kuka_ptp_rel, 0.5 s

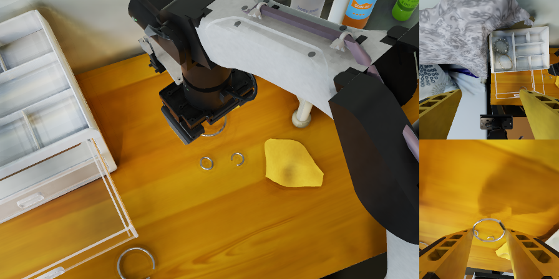R joints 19 113 80 -59 0 4, 336 -114 44, -2 -1 -100, 26 -97 0, 50. L joints 12 78 99 -83 7 10, 282 268 310, 47 -2 -88, -1 -100 2, 94. Camera 68 1 743, 32 -14 -94, -39 -92 0

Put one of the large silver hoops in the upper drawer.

R: PTP_REL {A1 12.26, A2 -16.49, A3 -2.49, A4 -1.59, A5 6.51, A6 20.82}
R: GRIP(44.5)
L: GRIP(94.0)
